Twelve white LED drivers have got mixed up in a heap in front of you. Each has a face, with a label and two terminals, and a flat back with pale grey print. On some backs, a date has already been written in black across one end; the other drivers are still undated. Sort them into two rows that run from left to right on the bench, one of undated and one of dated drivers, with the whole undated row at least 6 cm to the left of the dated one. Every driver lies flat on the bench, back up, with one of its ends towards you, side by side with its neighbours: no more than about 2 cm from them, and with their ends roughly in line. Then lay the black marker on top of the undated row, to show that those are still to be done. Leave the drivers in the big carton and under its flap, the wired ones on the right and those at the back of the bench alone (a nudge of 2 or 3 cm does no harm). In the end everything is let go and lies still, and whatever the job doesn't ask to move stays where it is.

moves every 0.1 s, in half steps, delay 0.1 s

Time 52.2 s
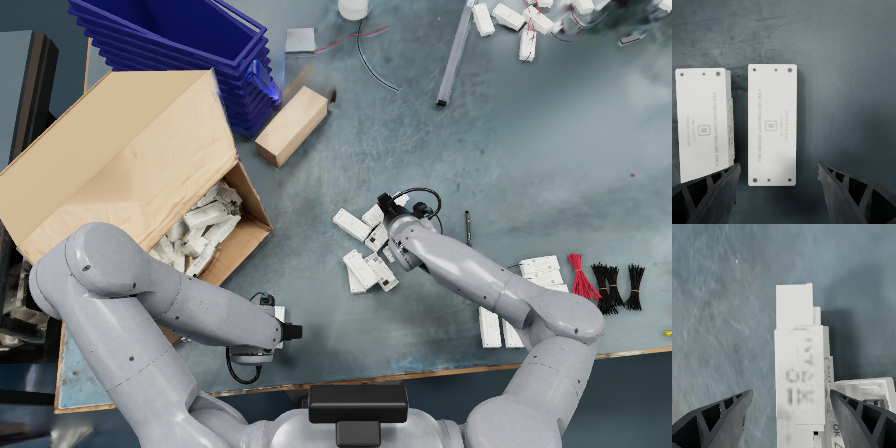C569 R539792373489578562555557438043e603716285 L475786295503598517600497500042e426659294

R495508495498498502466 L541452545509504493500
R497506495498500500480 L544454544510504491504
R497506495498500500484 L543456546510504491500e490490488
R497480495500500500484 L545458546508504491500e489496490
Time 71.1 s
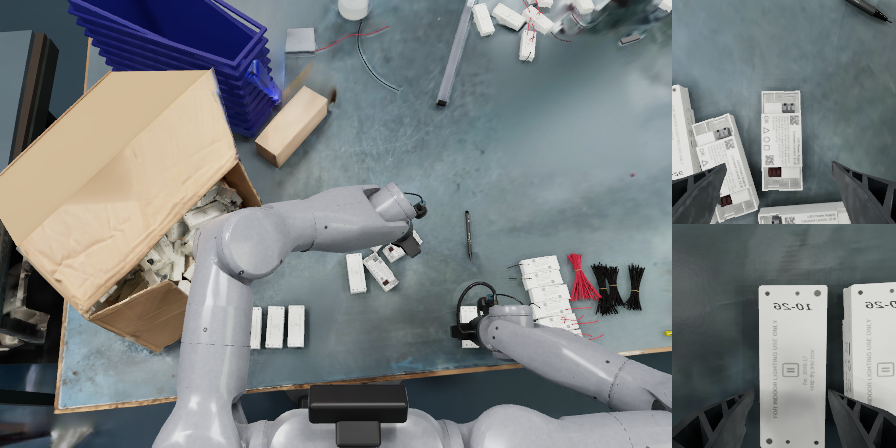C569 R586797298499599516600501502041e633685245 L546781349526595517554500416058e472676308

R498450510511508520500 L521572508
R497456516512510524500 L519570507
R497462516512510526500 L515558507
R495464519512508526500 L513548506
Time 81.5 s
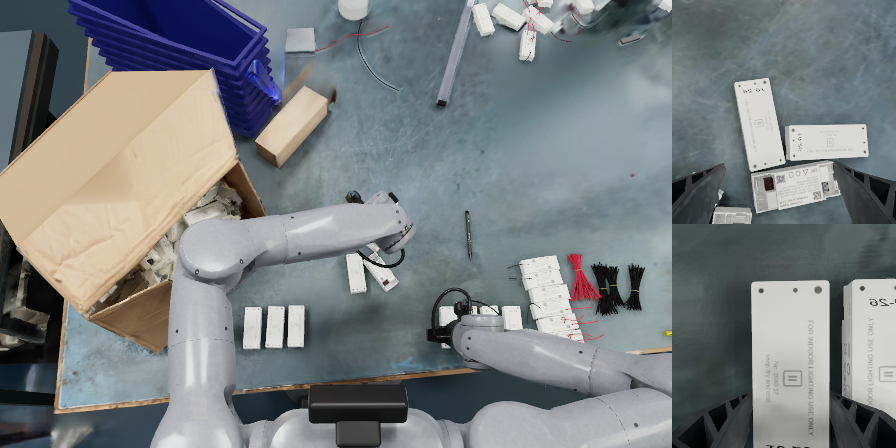C569 R574802298500598521600500501037e630691257 L524773358490592538571480568060e459691308

R502506500500500500514 L498508502497482520500
R502504500 L493510503496478526500
L499504506500486514500
R502502498500500500492 L502500502
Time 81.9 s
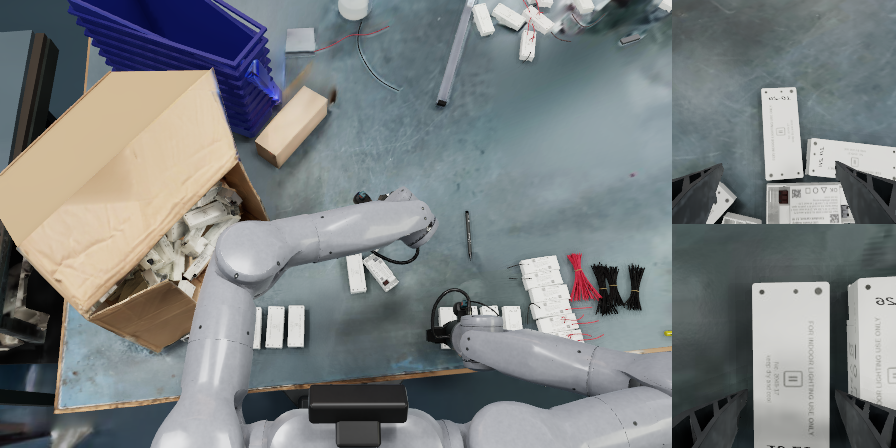C569 R574802298500598521600500501049e630691257 L524775358473591532563491577061e471692308

R502502498500500500491
R502502498500500500494
hold
hold
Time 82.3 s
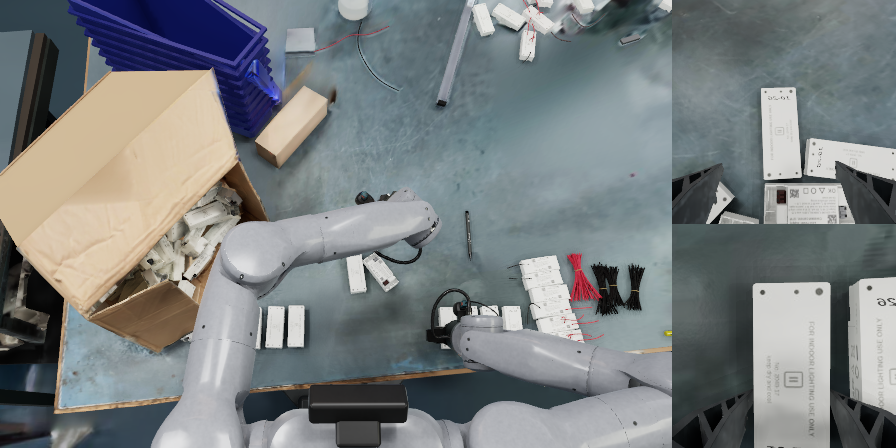C569 R574802298500598521600500501041e630691257 L524775358472590532562491578061e472692307

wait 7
R500474500 L492520511496500497500
R500446500 L483540519493500493500
R500430510504496501500 L476552520491498490500
R503426517506492501500 L479554519491498490500
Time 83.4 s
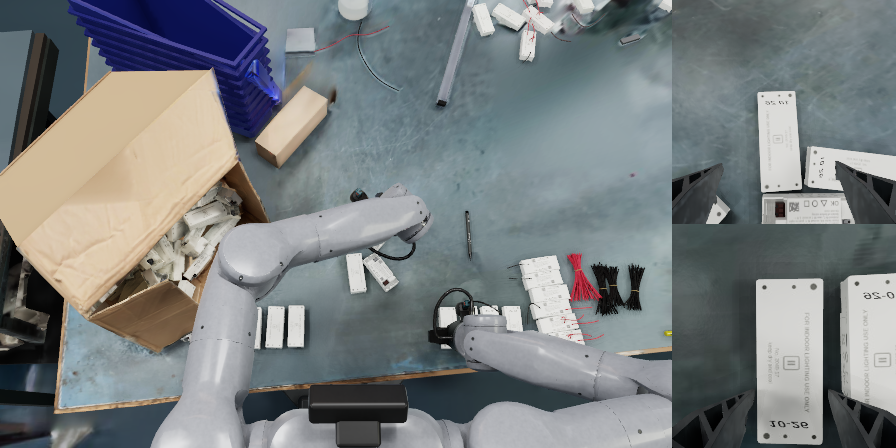C569 R574797297499598520600500502041e631688253 L522780361475592530562492578061e471695307

R513434531510486502500 L483556516493498491500
R521440544512480504500 L485558516493498491500
R528446551512480504506 L486560514495498495500
R533450556512482502506 L488560512e515548482
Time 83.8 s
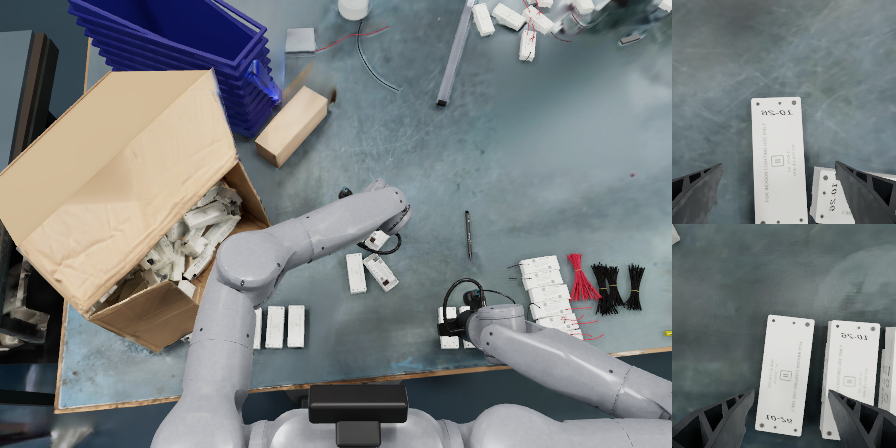C569 R576784302494597525599502515042e633684243 L518791365480594526561491579061e470702305

R535454558512482502506 L495550507e517544483
R535456558512480504500 L498546500
R535458558512480502500 L499530504
R537458559512482502500 L500520502
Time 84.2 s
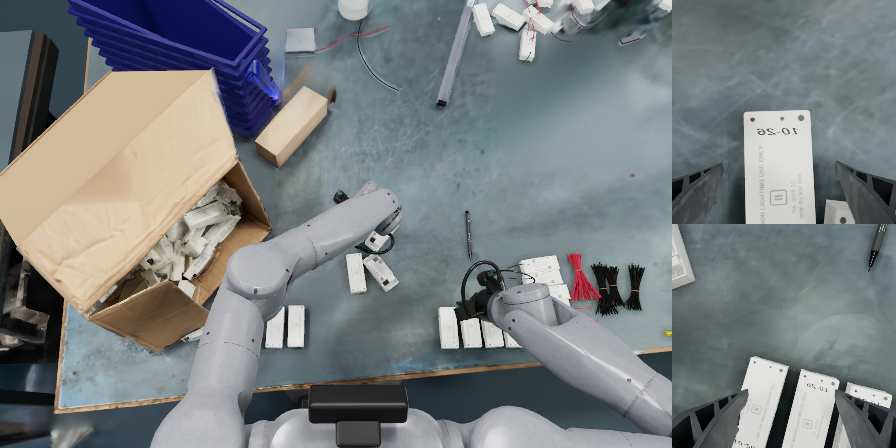C569 R582776313487594530595503531048e633682237 L516800367480595525561492579061e473708303

R533458558512480504506 L502510500500500500461
R535458558512480502506 L502504498500500500461
R535460558512482502506 L504480499500502498475
R533458558512480504500 L502460498500502498485
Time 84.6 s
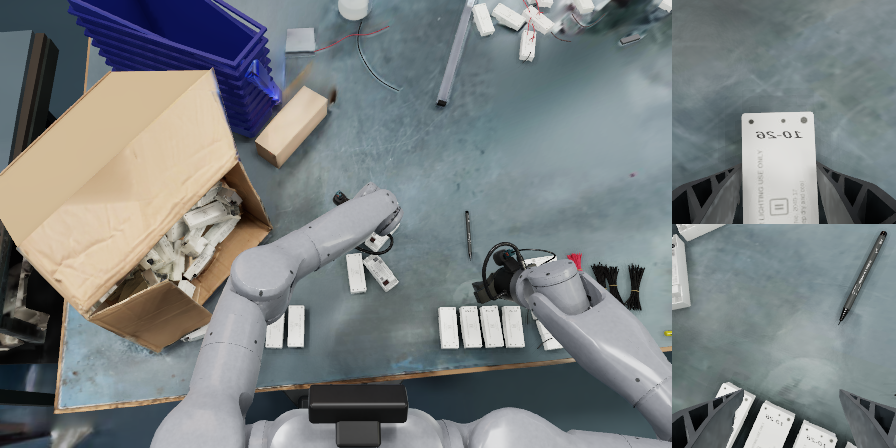C569 R588768323479592534589503546054e633681235 L516802367480595525561492579039e474709302

R528462553510482504500 L510442491500500500485
R523468546508486501500 L517438483500500500485
R516474537508488501500 L524444480
R508480526506492501500 L514464488
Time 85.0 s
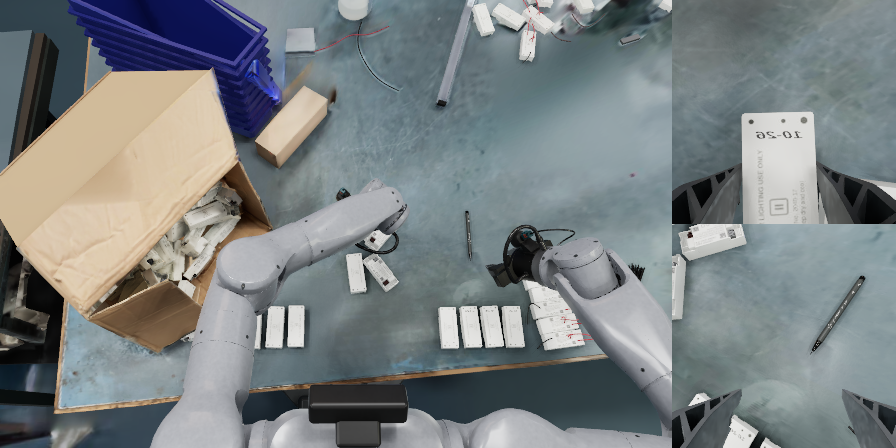C569 R594762332473589536582502557056e633681237 L517791364479595525561492579039e470704305

R507484521504494501505 L514474488
R505484521506492501505 L512476486
R505486521506492501500 L514476486
R503488517504494501500 L512480488
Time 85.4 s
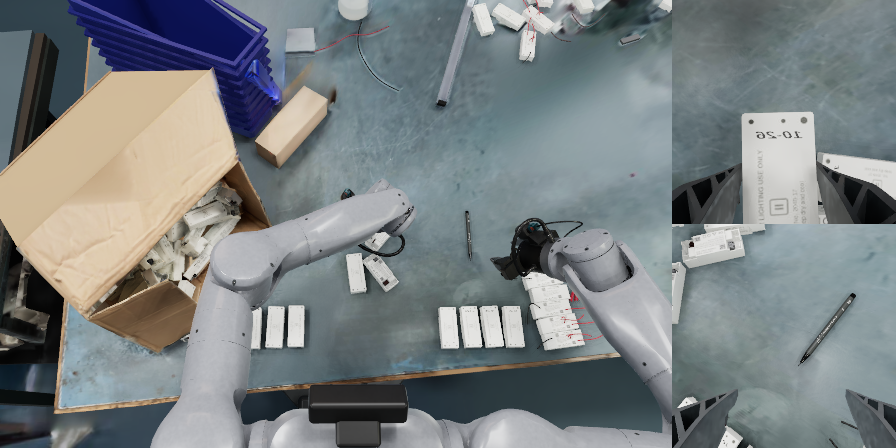C569 R596760336470588537579501561060e633681239 L520786361480595525561492579039e468701306

R502488514 L510484489
R502490512502496500500 L507486493
R500492510 L507488495
R500492512504498501500 L507490495
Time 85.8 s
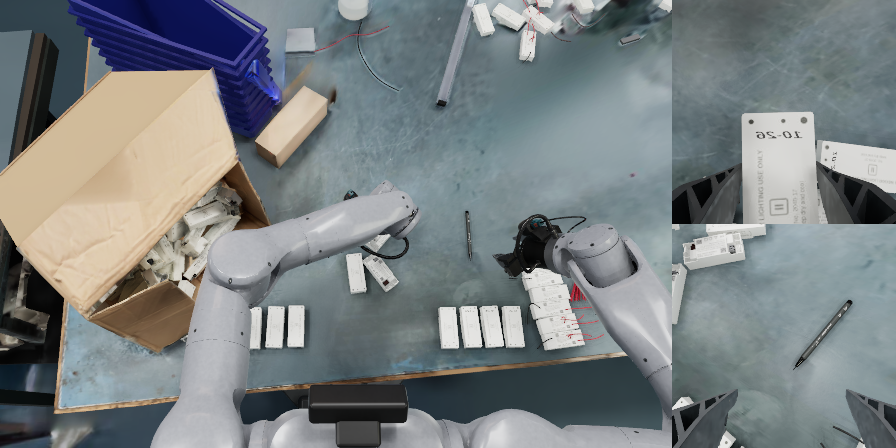C569 R597758337469587537578501563060e633682240 L521783359480595525561492579039e467700306

R498490512504496501500 L507490493
R500490510 L507490493
R500492510 L507492497
R499494508 L504494499
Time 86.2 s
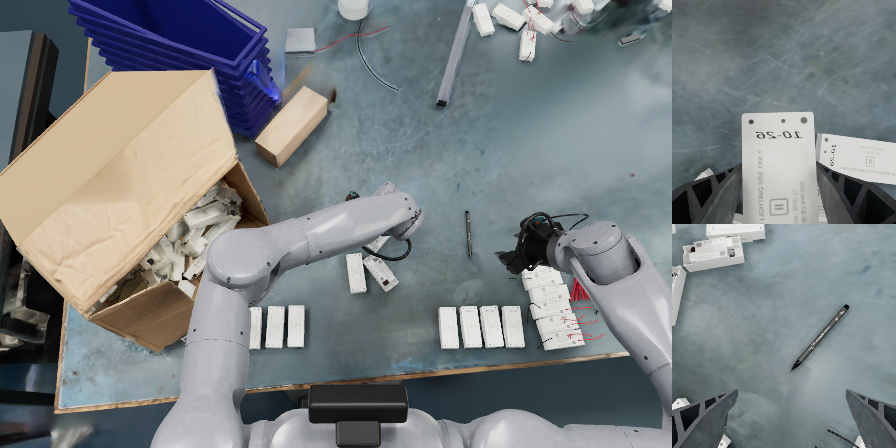C569 R598758339468587538577500564060e633682240 L522781358480595525561492579039e467699306

R497494506 L502496500
R495494503
R497496504
R497498504
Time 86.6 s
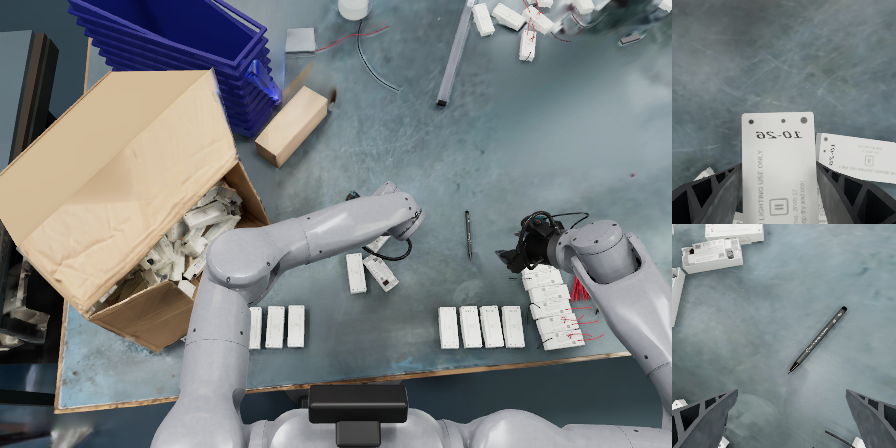C569 R598757339468587538577500564060e633682241 L522781358480595525561492579039e467699306

R498498502
R498498502
R498498502
R498498502
R498498502
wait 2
L515502480500510500490
L531504460500520500490
L539506448500526500490
L540506444500526500490
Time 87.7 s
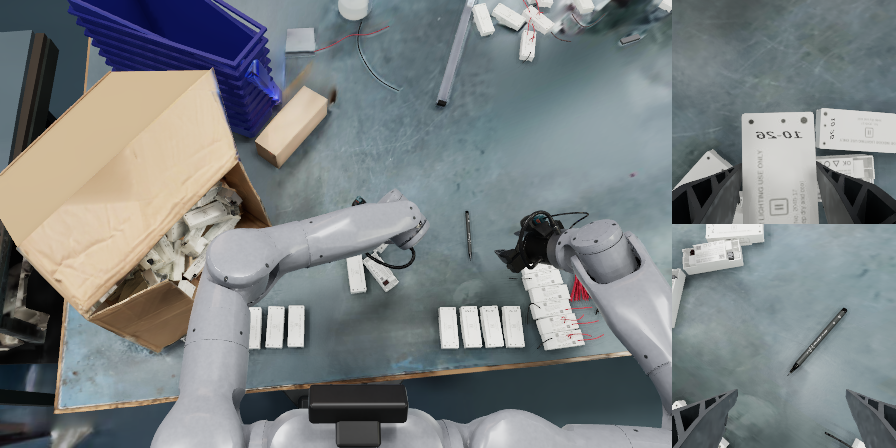C569 R597757339468587538576500564060e633682241 L527781353483595527568492573039e467699306

R478506513498510502500 L540508442500526500490
R455512525496522501500 L542508442500526500490e512488502
R441518527496524499500 L544508440500526500490e516486503
R439520525496522499500 L541504446502526500490
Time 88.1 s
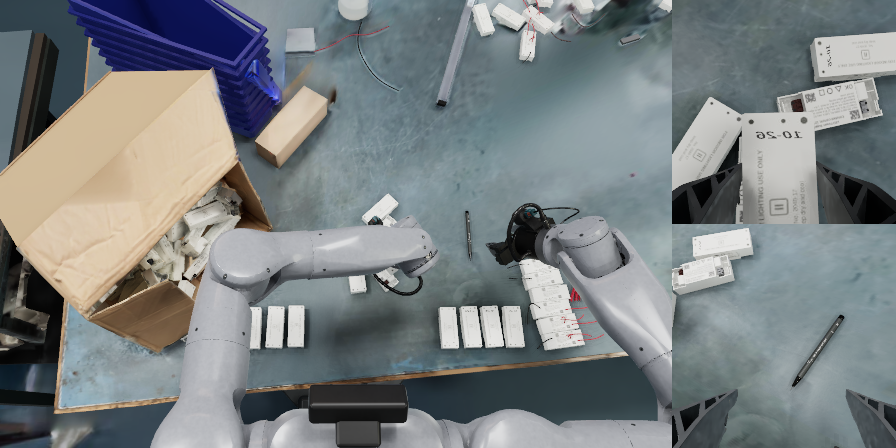C569 R592758344472587541584501555060e633682245 L535782341488595529580492560039e468698307

R438522522494522501500 L542506444502526498490
R438522522494524501500 L542508442502526500490
R437520524494522499500 L542508440500526500490
R437518526494522499500 L545508438500526500490
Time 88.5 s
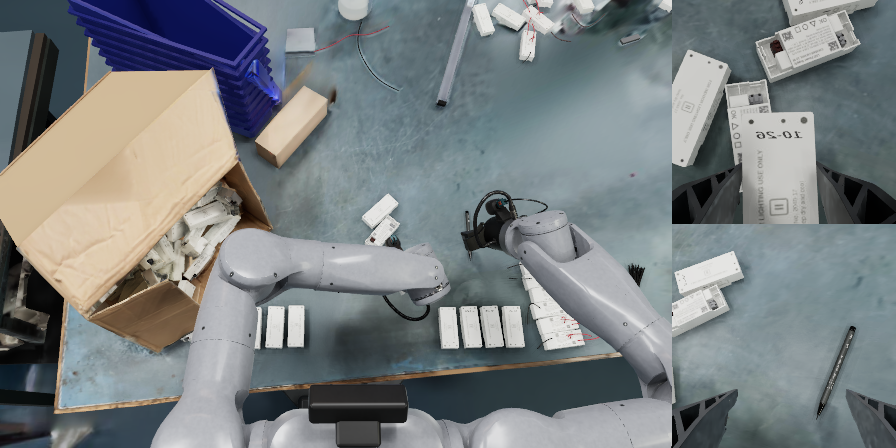C569 R581761349480588543593503537060e631683256 L543783330494595532589491545039e472698306

R437518528496524501500 L542508440500526500490e531492497
R439520528496524499500 L544508440500528500490e531492497
R441520527494524499500 L539508446500526500490
R437518528496524501500 L538512441500526500490
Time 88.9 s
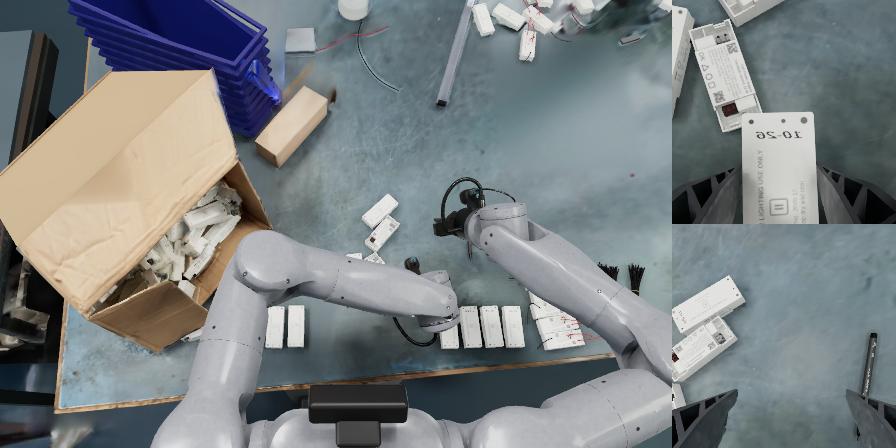C569 R570764355489590543598504518060e626686269 L552784318500595532596491528039e477697306

R438518530496524499500 L536522441500526500490
R439520528494524499500 L536528441500526498490
R436518530496524501500 L528540454500526500490
R439518528496524501500 L523552461500526500490
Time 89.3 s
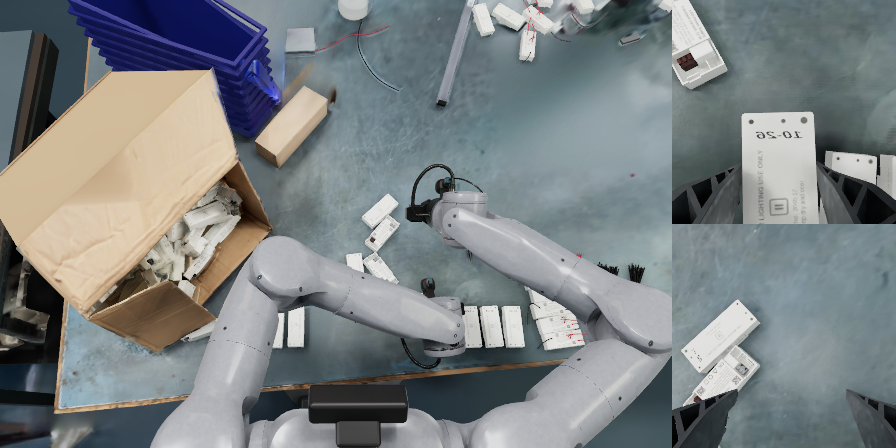C569 R558767361497591542600504498060e617689283 L559788308506595532599490510039e482699304

R443518525494524499500 L513552480500516500490
R445518525496524499500 L506548491500508502490
R450516522496524501500e441528541 L504536499
R457516517494526501500e444526535 L505530497
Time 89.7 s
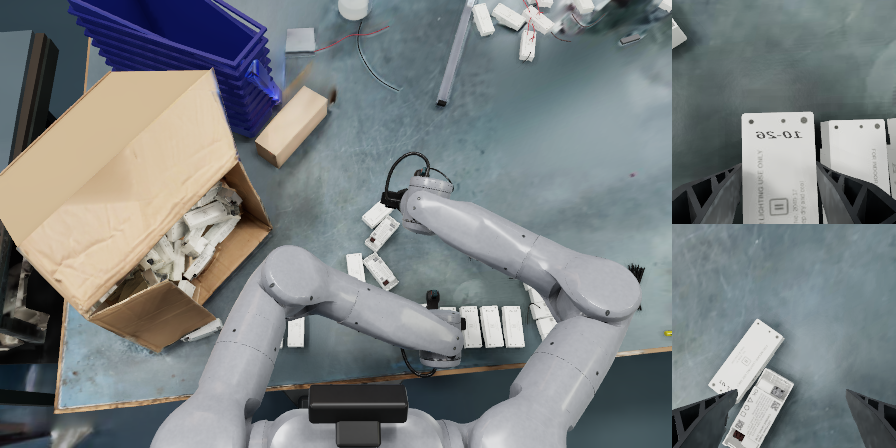C569 R548770367505592539598504479060e605692294 L562797305509595531600491499039e485704301

R463516514494526501500 L505522497
R465512515496526499500 L503518496e495526491
R471510514496526499500 L501510496500502500514e491524492
R472510510496526501500 L499506494496500499506
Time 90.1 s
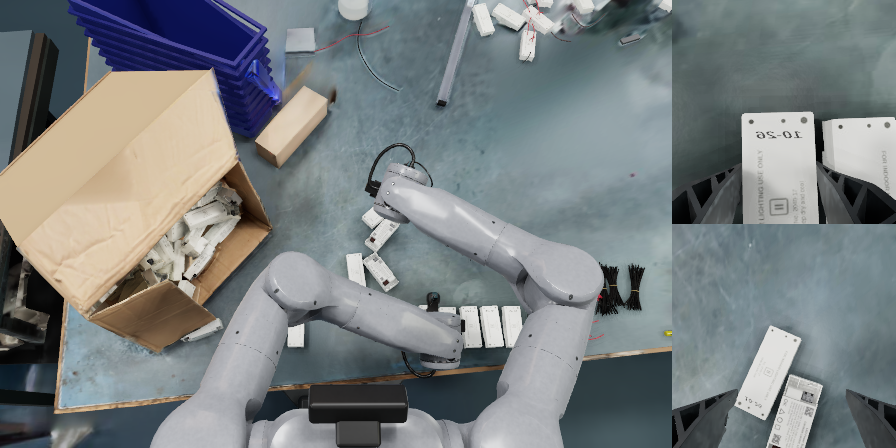C569 R541772370512593535592503460060e594696300 L563801304509594532600491498040e486707300

R478510509496528501500 L500474500
R481510507494526499500e452494521 L501448504
R488508502496514499500e469484515 L503460507
R493500507498512498500 L501466506
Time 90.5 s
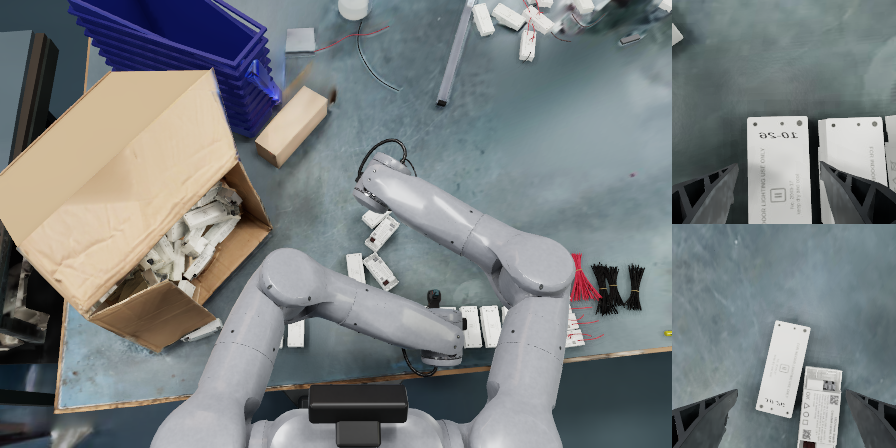C569 R537774372517594529583502444060e585697304 L562796305509595530600491499045e484705301

R497500508498516500500 L499462504
R493502505498516500500 L503460507
R496502501498510500500 L501474504
R498504500498508500500e485488506 L500478502
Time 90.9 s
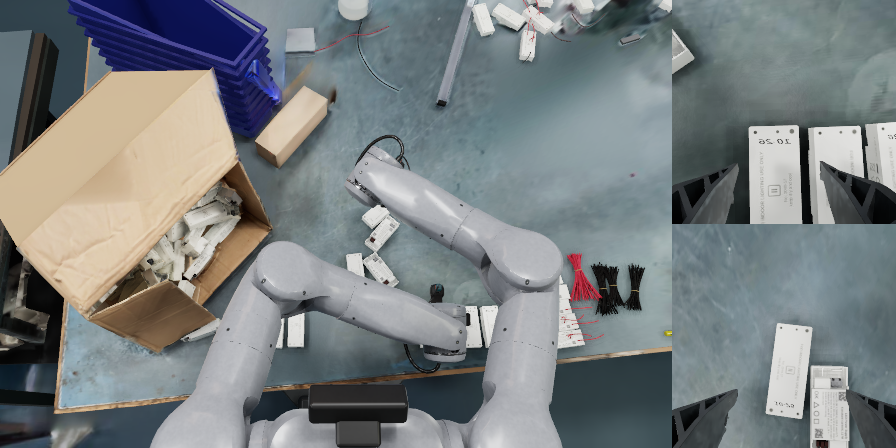C569 R535773373520595526577501437060e581695306 L562789306509595530600491499045e483702303

R500506500498510500500e485486506 L500480500
R501500506500508498500 L502482502
R499500504500508500500 L500486502
R500502502498508500500 L500488502e503478505
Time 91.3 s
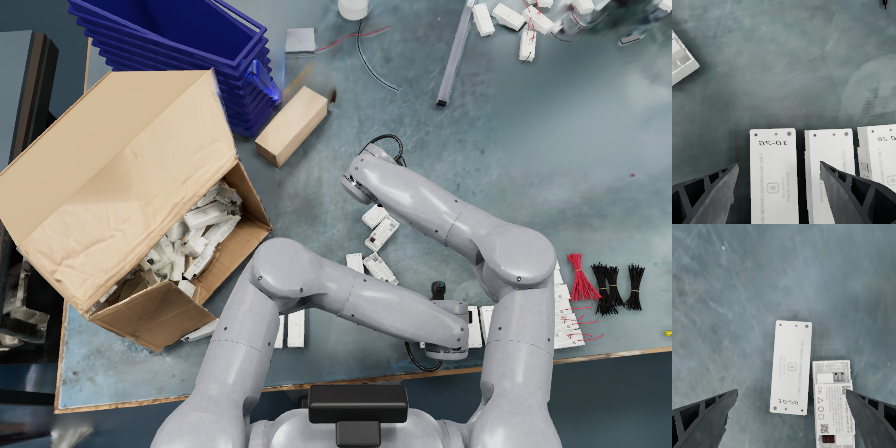C569 R535774373521595524573501432060e578694307 L562785306509595530600491499045e483699304

R502502500498506500500 L500488500e505476505
R500502500500506500500 L501488504
R500504500500506500500 L502490500
L500492498
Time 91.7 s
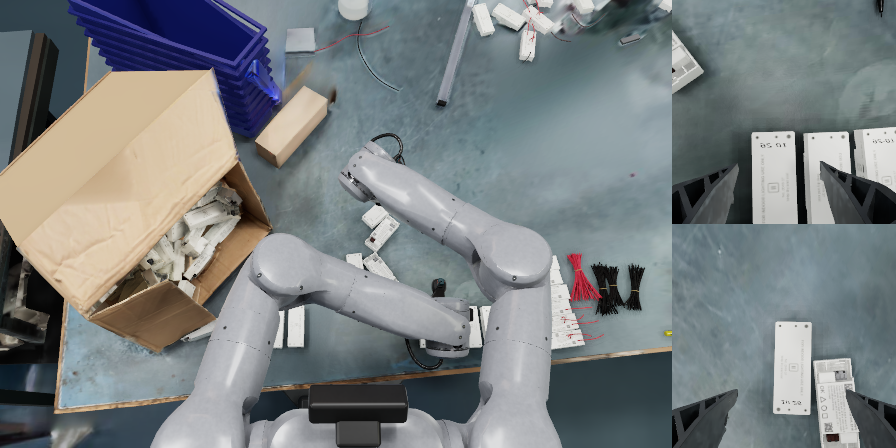C569 R534774373522595523571501429060e577694307 L562782307509595530600491499045e483696304

R502504498 L500496498
R502504498
R502504498
hold
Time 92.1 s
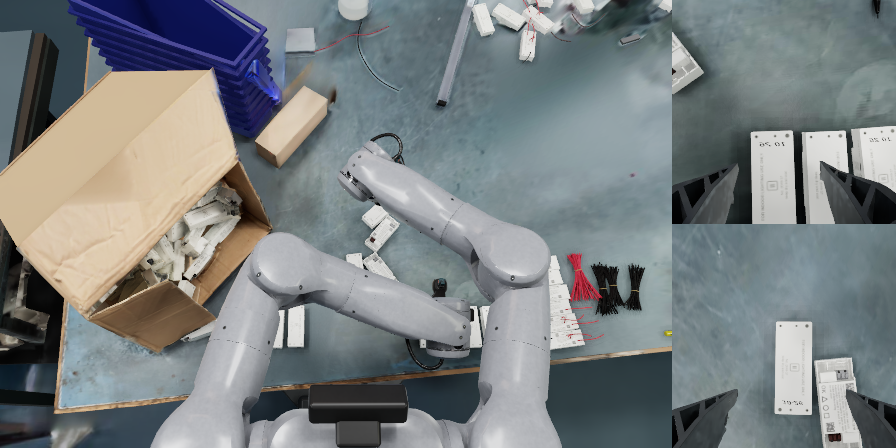C569 R534774374522595523570501429060e576694307 L562781306509595530600491498045e482695305

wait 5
R505522505 L476492508504508499500
R511544510 L453484517509518497500
R514560510498502498500 L437480524511522498500
R514562510 L435480524511522498500
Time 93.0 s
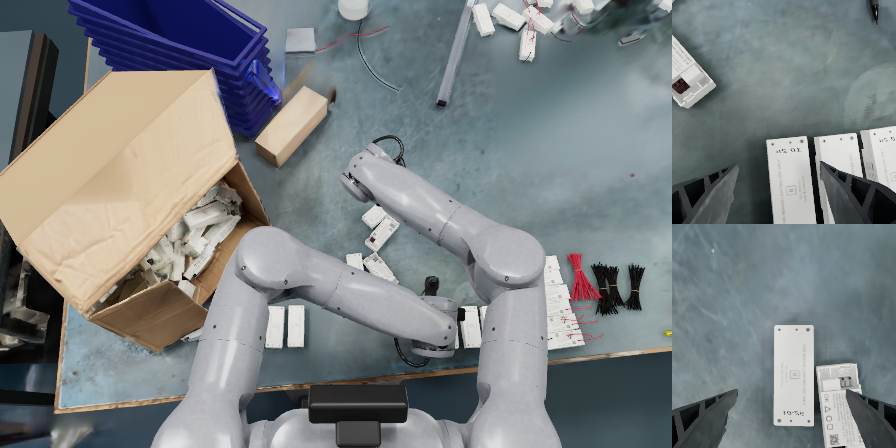C569 R536780375522595522569501428060e575697307 L557779308514593533599489490045e476692307

R510560512 L435478526511522498504
R512560512 L435478526510522500500e430450507
R513560510 L435478524510522500505e429450501
R514560510 L433478526512522500500
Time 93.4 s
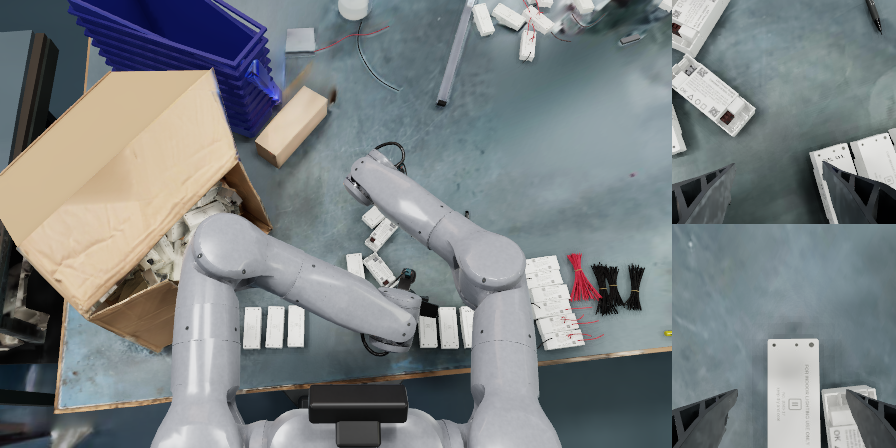C569 R538791378523595522569500427060e569703306 L545775313521591537596489473048e461684308

R511552508 L433480524511520498500
R509542506 L433480524511520498500
R503528505 L433480524510522500500
R504520503 L433480524508522499500
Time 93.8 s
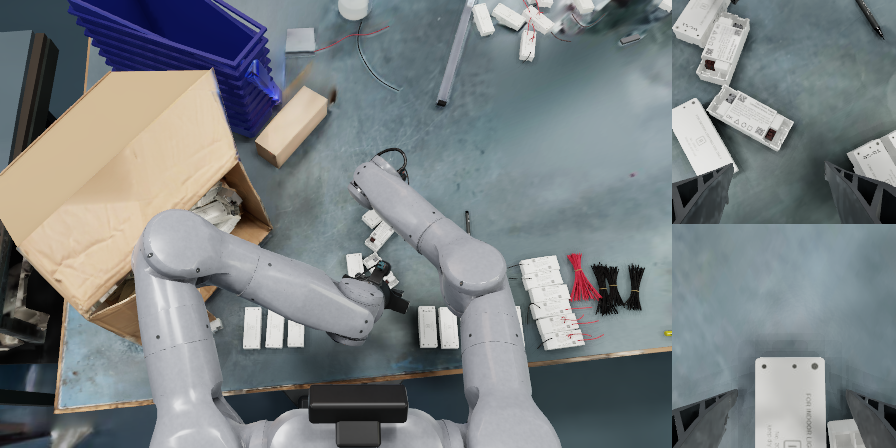C569 R541801379523595521569500427060e564707305 L532770318529587540589490456050e445676306

R500510502500498500461 L433478526508520499506
R500504500500498500461 L431478525510518500506
R500478502500498500475 L431478523511520498505
R500456502500500500485 L432480521511520498500
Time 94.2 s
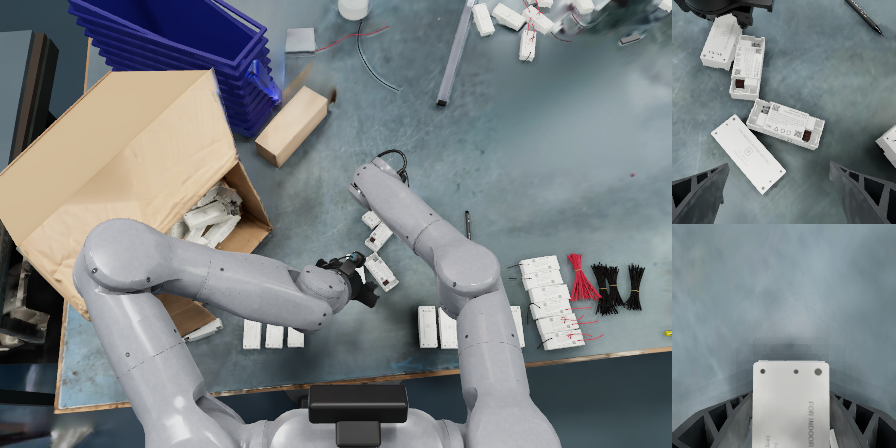C569 R541802379523595521569499428037e563708304 L520765322538584540580492441055e429669298

R505438493502500500485 L438482522508516499500
R508432479502500500485 L446484518506514499500
R510436473 L455486517506512499500
R513442472e564476494 L457488515506512499500
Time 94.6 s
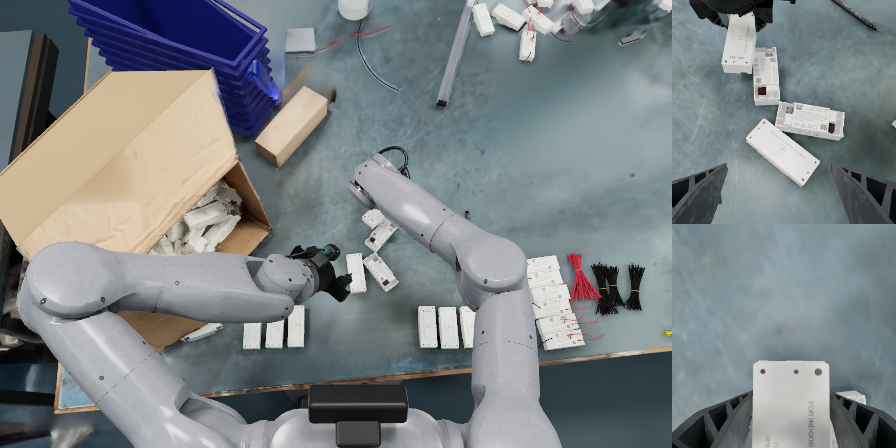C569 R541792375523595520569499427037e573703305 L509761326544580540572495430057e417664288

R511450469 L461488514506510499500
R508460473 L463490514504508501500
R508468479 L470492511502508500500
R506478489 L480496511
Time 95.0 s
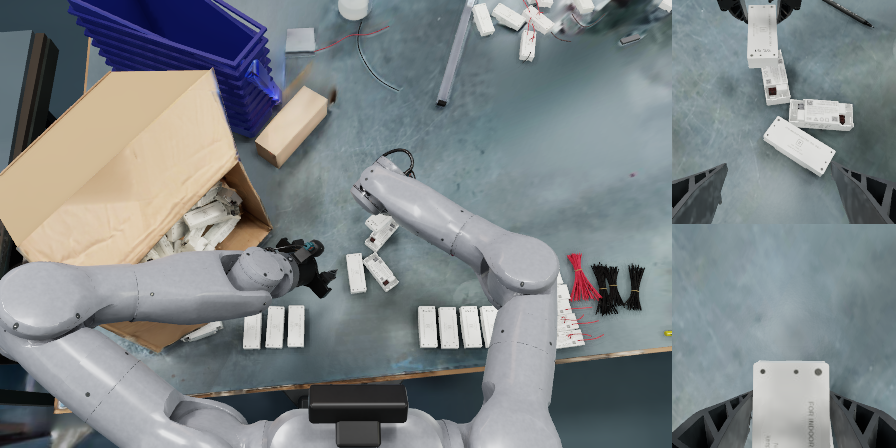C569 R542783369523595521569499428037e582699304 L502759328548579538565497424057e410663281

R505488497 L480498509504504501506
R504494503 L481496505504508501506
R504496503e502484502 L479496507502506500500
R502496502e501482504 L483496507
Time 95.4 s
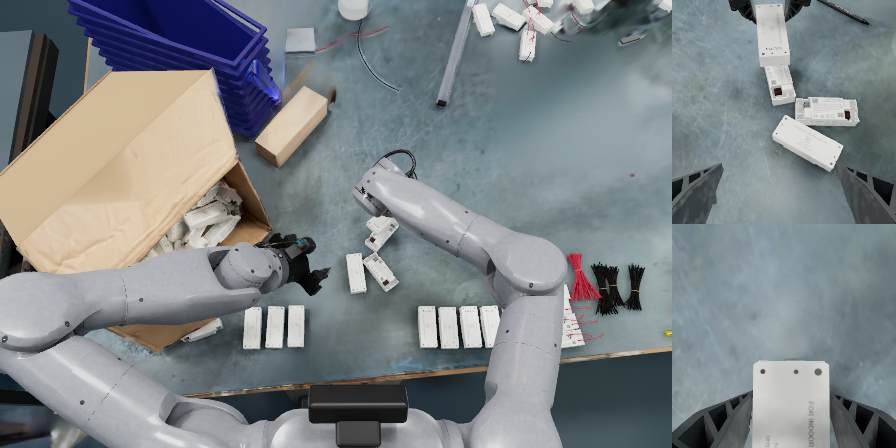C569 R542781367523595520569499427037e584698304 L499758329550578538562499421062e408663278

R503494507 L485498506502502500500
R499496504 L487498504502504498500
R499498504 L487498504502504500500
R497498504 L487498506502504500500e497492493
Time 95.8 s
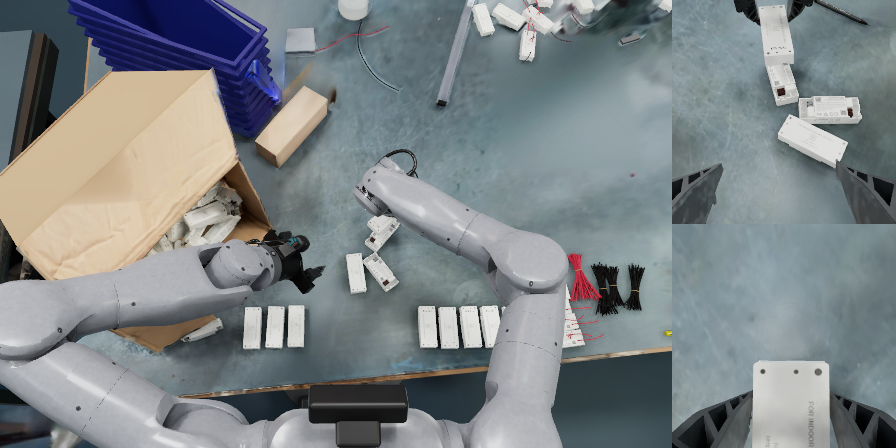C569 R543781368523595521569499427037e584696304 L496757330552577538559499420062e406662275

R500498502 L491500503
L493502503
hold
hold
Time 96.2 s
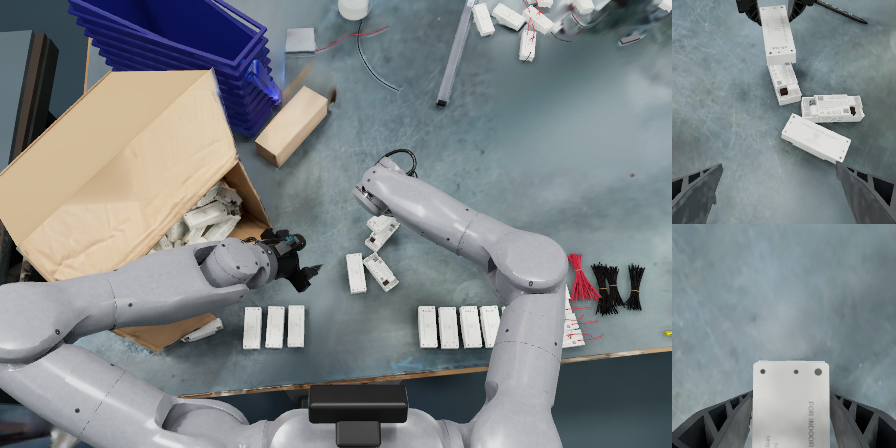C569 R542781368523595521569499427037e585696304 L495757331552576538558500419062e406662274

hold
R504502478506488499490
R506506452512478498490
R513510433513476496490
R515508432513478496490
R514508429513478496490 L520508511497498504500
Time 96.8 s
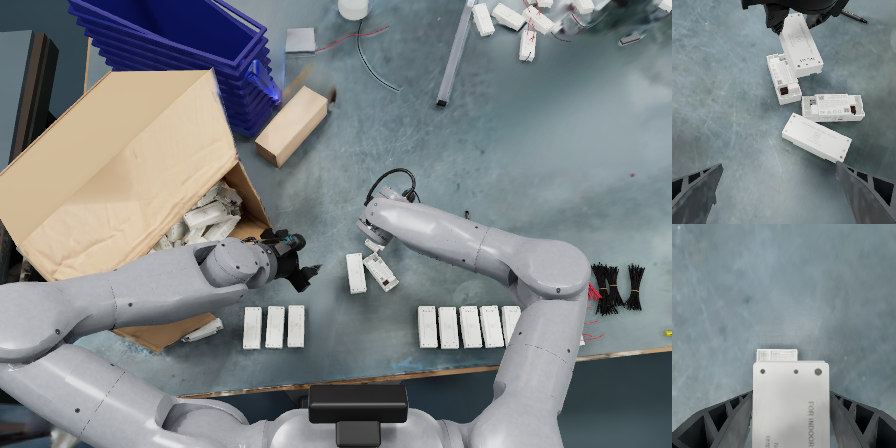C569 R543782359521592533579504438037e593695301 L495757331552577537558500419062e407661275

R514508429513476496490 L539518523492496509500
R512510429511476496490 L552522527492496511500
R512510429511476496490 L554522529492496509500
R512510429513476496490 L554524527490496509500
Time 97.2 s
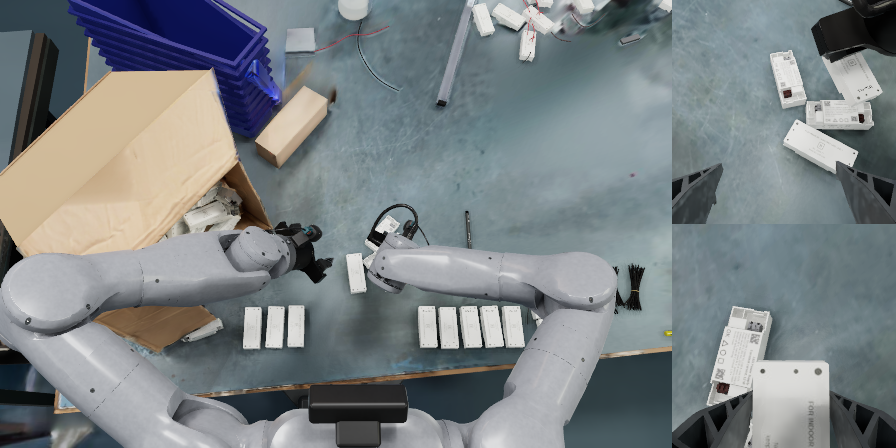C569 R545783345517588545588507454037e602694295 L502760336547581536562499421062e415660285

R512510427512478498490 L552524529490496511500
R512510427511478498490 L554522527492496511500
R512512425511476496490e521494483 L554522529492496509500
R508516426511476496490e514500488 L552522527492496509500
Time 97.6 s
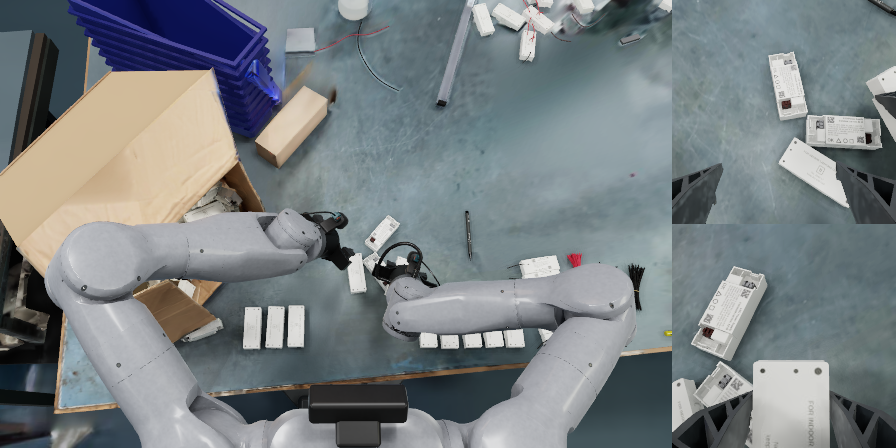C569 R546785331510582557595509471037e608694291 L512765342539586532565498424062e429661296

R506516428511476496490 L548520526492494511500
R508524428511478496490 L545518522492496509500
R508534426509478495490 L539516521492496509500
R506546440509478495490 L532514517490494509500
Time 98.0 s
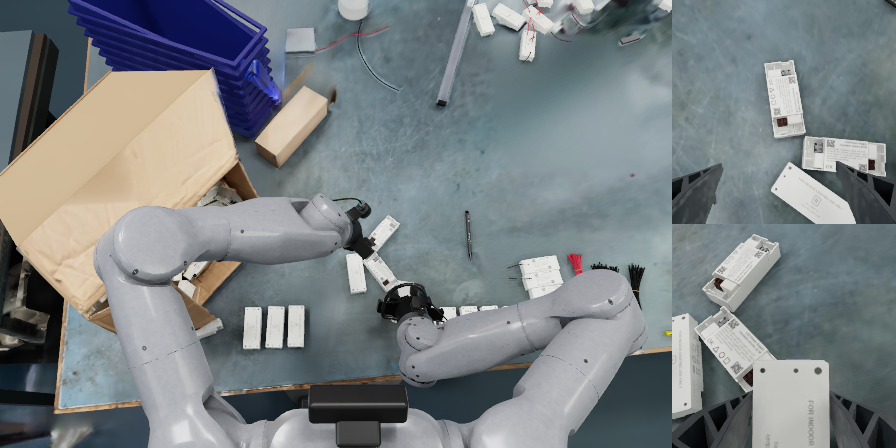C569 R547788319501575566599508489037e610696289 L521769347532591528568498427062e442664303

R503552454509478495490 L530510515492496509500
R506540473505486495490e505534483 L519508509495496505500
R507536485500494498490e509530479 L517506507495496505500
R510536489500498500490 L515508507495496507500
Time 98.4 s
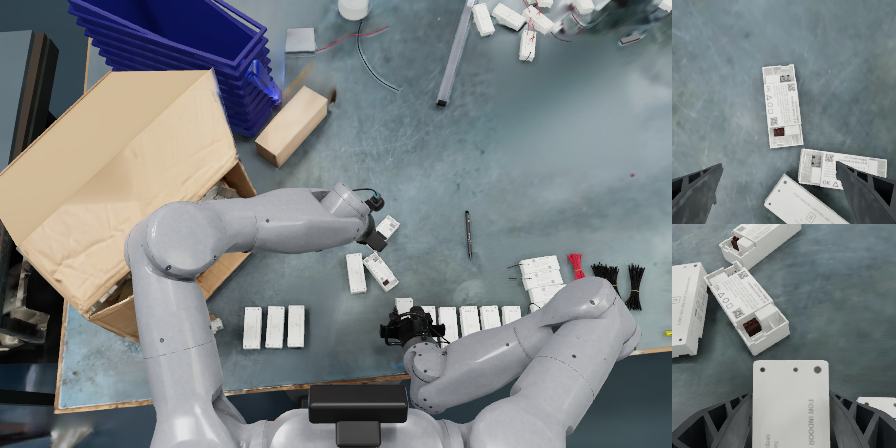C569 R547795312493570571600506503037e609701287 L525771349526594524571498429062e450666306

R510532491 L517504507495498505500
R509528493 L513506504493496505500
R507524493e505518485 L513506506493496507500
R507522493e507518483 L513504504495498505500
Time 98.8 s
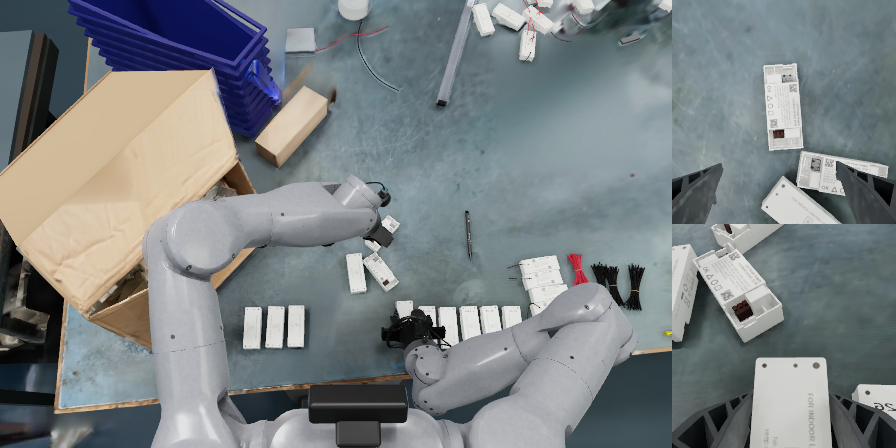C569 R548800312492570571600507504037e610704286 L528772351521596520573499431062e456667307

R507520493 L513504504495496505500
R507516495 L510504504495494507500
R507516495 L512504504495496505500
R507514495498500498514 L510504502493496507500
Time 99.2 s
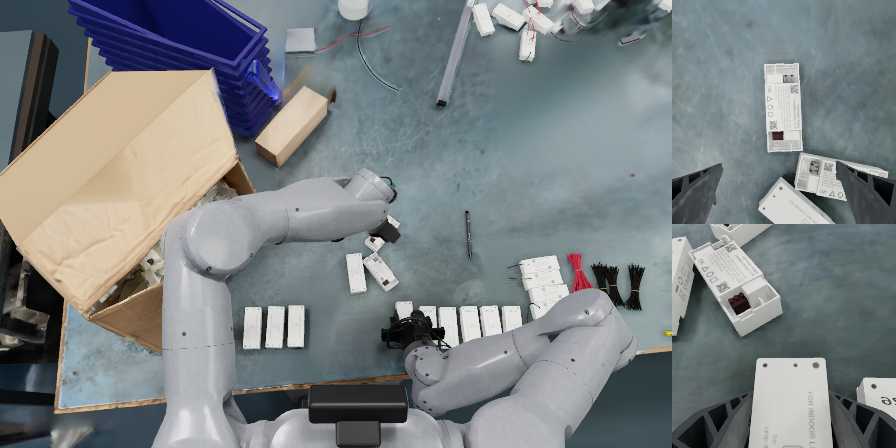C569 R548802312492570571600507504037e610706284 L529773352516597517575500434062e462669308

R507514493497500495505 L510504502490496509500e543500499
R505510493e506510487 L510504502495498505500e535494498
Re508508487 L501502504
R504502499
